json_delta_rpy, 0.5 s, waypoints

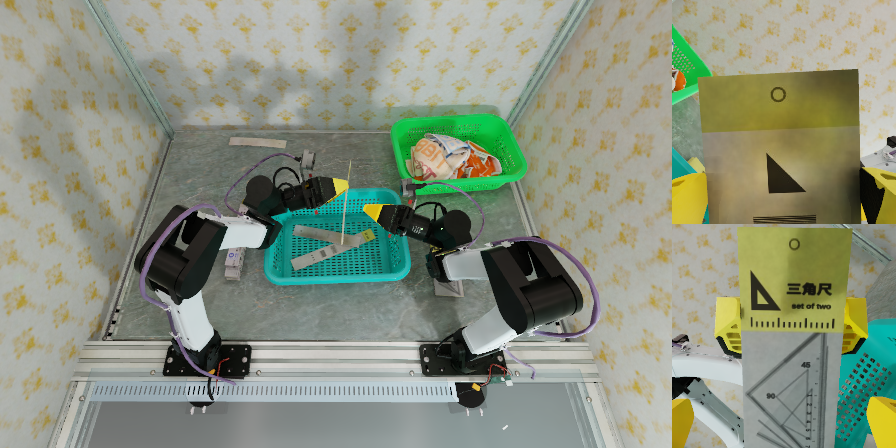R 290 -78 217, 31 94 16, 56 -4 -83, 92. L 341 -17 238, 17 -97 17, -55 5 83, 73. Camera -112 3 855, 50 -1 -87, 0 -100 0

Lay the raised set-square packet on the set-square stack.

{"right": {"position": {"x": 16.6, "y": 34.0, "z": 0.6}, "rotation": {"roll": -0.2, "pitch": 1.5, "yaw": -0.9}}, "left": {"position": {"x": -0.3, "y": -0.3, "z": 0.0}, "grip": 0.73}}
